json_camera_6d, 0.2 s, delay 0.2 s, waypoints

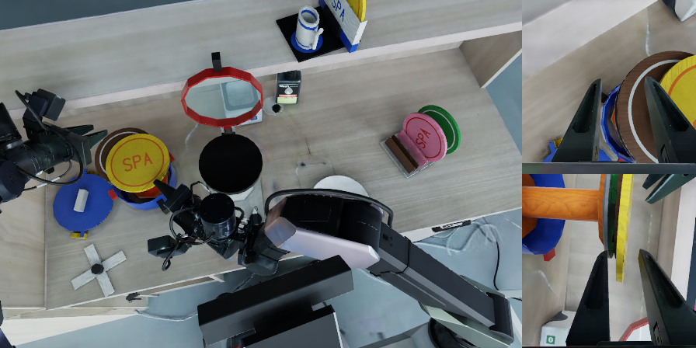R -197 25 662, -78 -51 37, -12 -45 -89, 22. L -333 -87 676, 41 -45 80, 90 34 -27, 32. Camera 792, 0 -36 -93
{"right": {"position": [-0.197, 0.025, 0.662], "rotation": [-0.617, 0.733, -0.285, -0.122, -0.447, -0.886], "gripper": 0.022}, "left": {"position": [-0.333, -0.087, 0.676], "rotation": [0.152, -0.825, -0.544, 0.901, 0.342, -0.267], "gripper": 0.032}}

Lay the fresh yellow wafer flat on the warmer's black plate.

{"right": {"position": [-0.214, 0.012, 0.671], "rotation": [-0.628, 0.726, -0.282, -0.121, -0.449, -0.885], "gripper": 0.021}, "left": {"position": [-0.333, -0.087, 0.676], "rotation": [0.162, -0.821, -0.548, 0.902, 0.349, -0.256], "gripper": 0.033}}
